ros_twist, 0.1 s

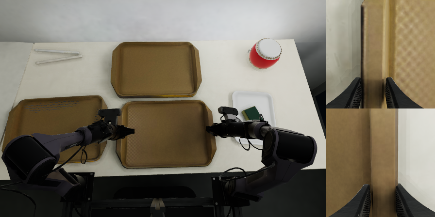R 247 -246 35, 22 43 -88, 7 -90 -43, 26. L 221 165 39, 26 -8 -96, 7 -99 10, 27. Camera -12 -13 942, 36 -1 -93, 3 -100 2

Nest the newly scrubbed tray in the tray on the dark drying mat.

right_twist: {linear: {x: -0.005, y: -0.003, z: 0.053}, angular: {x: -0.01, y: 0.02, z: 0.00}}
right_gripper: {position: 0.000}
left_twist: {linear: {x: 0.000, y: 0.000, z: 0.055}, angular: {x: 0.00, y: 0.00, z: 0.00}}
left_gripper: {position: 0.000}
